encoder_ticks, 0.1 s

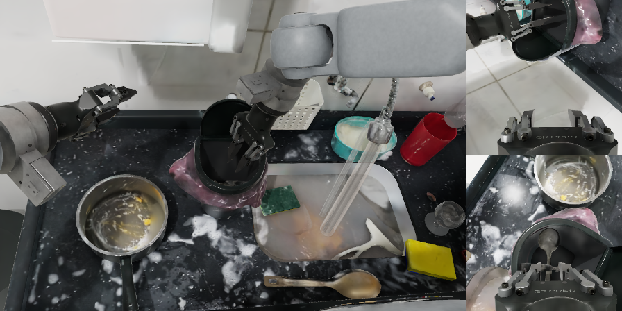R joints -134 -83 79 84 59 -14 -50, 441 54 176, -13 24 -96, 87 49 1, 26. L joints 116 -18 -79 -125 32 -28 29, 470 261 330, 69 -53 -50, -10 61 -79, 50. Camera 22 191 853, 54 -17 -83, -9 -99 14
522,1107,2945,3008,2721,1888,1477,26,3372,1838,1149,628,2411,1735,2374,50

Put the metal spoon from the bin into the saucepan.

472,1059,2958,2950,2678,1882,1440,22,3372,1838,1149,628,2411,1735,2374,50
